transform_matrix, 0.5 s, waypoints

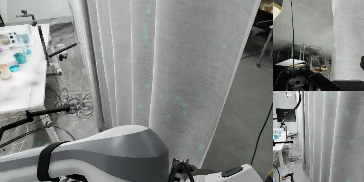R 471 -381 594, 65 41 -64, -54 84 -1, 86. Camera 201 -496 1027, 42 66 -62, 84 -54 0
matrix: -0.539 -0.536 0.649 0.471 -0.350 0.844 0.406 -0.381 -0.766 -0.009 -0.643 0.594; gripper: 0.086

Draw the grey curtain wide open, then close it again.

matrix: -0.545 -0.532 0.648 0.472 -0.342 0.847 0.407 -0.379 -0.765 0.001 -0.644 0.593
